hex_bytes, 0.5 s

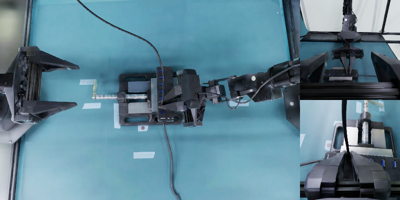R 11 723 150, -85 53 -8, -10 -2 99, 7. L -182 503 145, 100 4 1, 2 -2 -100, 70. Camera 799, -4 98 22, 100 4 0

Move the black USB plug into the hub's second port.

82480C7CD7F7806800918800800800800800800000
